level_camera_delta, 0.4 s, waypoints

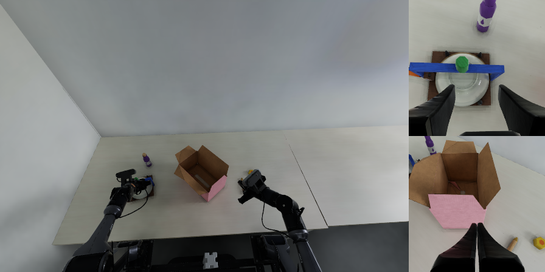R 185 729 315, -51 61 60, 75 -2 66, 0. L -337 833 352, -9 83 54, 96 -7 27, 54. Camera 987, 1 77 64, 100 -2 0

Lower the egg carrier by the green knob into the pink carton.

R497501495499498501500 L482496509506498508501
